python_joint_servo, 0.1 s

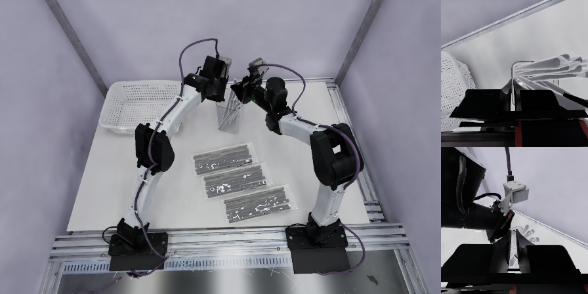R joints 20 105 69 36 -19 5, 498 -54 253, 76 64 1, 64 -76 -9, 8. L joints -31 138 138 -46 -7 -6, 527 4 167, 66 -26 -71, -37 -93 0, 2. Camera -186 -9 937, 52 2 -85, -3 -100 -4
right.servo_j([0.357, 1.838, 1.199, 0.630, -0.338, 0.086])
right.gripper.move(0.008)
left.servo_j([-0.550, 2.405, 2.411, -0.802, -0.116, -0.109])
left.gripper.move(0.002)

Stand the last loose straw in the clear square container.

right.servo_j([0.357, 1.837, 1.199, 0.632, -0.337, 0.083])
right.gripper.move(0.000)
left.servo_j([-0.551, 2.419, 2.438, -0.830, -0.123, -0.105])
left.gripper.move(0.000)
